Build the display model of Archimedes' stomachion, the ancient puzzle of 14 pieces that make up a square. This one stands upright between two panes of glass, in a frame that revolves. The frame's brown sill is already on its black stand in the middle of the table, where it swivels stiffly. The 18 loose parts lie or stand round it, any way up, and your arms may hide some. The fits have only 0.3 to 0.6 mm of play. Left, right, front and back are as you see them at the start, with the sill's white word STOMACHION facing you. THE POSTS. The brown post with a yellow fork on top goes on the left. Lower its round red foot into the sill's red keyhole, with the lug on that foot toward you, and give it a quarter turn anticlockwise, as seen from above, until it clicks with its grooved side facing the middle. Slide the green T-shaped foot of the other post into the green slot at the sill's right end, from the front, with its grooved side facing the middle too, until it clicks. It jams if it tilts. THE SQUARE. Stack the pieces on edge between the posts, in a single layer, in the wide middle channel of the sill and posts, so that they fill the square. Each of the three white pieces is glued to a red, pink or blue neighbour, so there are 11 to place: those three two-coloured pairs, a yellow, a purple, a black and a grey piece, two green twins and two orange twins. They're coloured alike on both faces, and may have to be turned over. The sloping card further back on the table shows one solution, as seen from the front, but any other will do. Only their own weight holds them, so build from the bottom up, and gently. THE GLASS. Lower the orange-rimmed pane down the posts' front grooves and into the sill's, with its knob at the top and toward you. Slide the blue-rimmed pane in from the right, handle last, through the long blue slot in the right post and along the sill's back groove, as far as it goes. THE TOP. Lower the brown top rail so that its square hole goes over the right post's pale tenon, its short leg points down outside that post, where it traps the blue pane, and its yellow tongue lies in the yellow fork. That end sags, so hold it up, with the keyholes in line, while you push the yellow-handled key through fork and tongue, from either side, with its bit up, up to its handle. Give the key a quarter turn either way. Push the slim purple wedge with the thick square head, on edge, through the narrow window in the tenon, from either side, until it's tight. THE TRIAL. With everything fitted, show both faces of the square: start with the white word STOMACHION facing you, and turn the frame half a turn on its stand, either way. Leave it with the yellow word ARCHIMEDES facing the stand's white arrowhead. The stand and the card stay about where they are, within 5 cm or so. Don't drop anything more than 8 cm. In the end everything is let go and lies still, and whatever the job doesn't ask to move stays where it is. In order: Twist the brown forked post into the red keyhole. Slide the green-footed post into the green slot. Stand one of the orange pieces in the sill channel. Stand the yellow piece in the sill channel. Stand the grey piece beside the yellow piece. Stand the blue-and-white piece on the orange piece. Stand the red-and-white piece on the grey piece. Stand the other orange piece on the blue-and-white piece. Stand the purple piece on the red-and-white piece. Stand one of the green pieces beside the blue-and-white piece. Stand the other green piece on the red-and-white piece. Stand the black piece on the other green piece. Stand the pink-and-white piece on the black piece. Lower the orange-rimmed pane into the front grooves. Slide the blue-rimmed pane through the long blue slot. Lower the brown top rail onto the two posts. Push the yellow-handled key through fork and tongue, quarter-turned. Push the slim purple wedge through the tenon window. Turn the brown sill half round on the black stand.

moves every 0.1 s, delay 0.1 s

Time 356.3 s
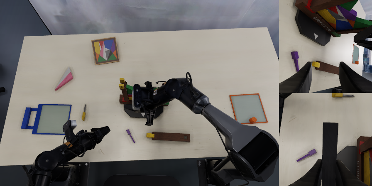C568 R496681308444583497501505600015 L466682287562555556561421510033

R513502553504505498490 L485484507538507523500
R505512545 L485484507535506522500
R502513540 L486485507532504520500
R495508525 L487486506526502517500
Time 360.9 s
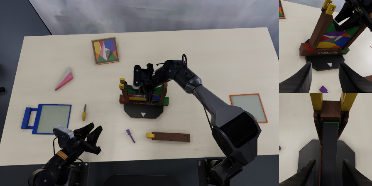C568 R497687329448585503506499600033 L460674288553537576583460462033

hold
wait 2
R500492499 L497493511498500505500
R501483499500501501500 L494486522495499510500
R504476497500503501500 L489482538492499515500
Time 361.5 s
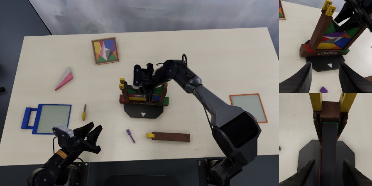C568 R496686329447585504506499600033 L460672290552539576584461462033

R507472495499505502500 L484485548490500519500
R513466492500508502500 L479492557489501520500
R517461490500510503500 L476498561488501520500
R527458483499517505500 L472507563487501519507
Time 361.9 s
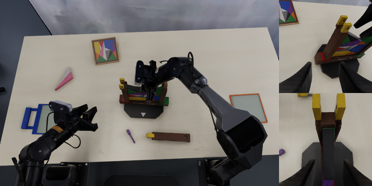C568 R498677328445583507512500599033 L455665306543555572590473466033

R535458476498522506500 L469513563486502519507
R543467467496528509500 L466521560486502517514
R547474463495532511500 L465526557487503516511
R548488461495535513500 L463533553487503515516
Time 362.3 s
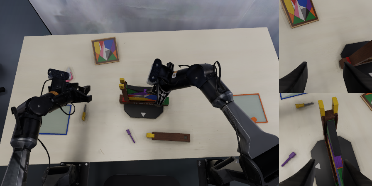C568 R510665320442579518536505593033 L445668327533572562594484469047

R546496461495536515500 L461536551487503514511
R543507462495536516500 L459541547487503513515
R541514463495535517500 L459544544487503512510
R535519468496531516500 L458548538487503511507
